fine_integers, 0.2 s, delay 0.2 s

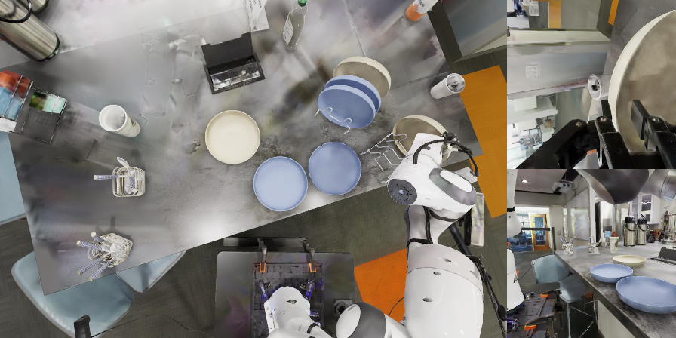R 635 -439 233, 51 -72 -47, -28 38 -88, 28. Camera 450 206 988, 10 -6 -99, 2 -100 6
63479,-43891,23319,-7598,23332,-14092,2798

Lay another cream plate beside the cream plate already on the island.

64670,-45570,22640,-7459,23332,-13995,2787
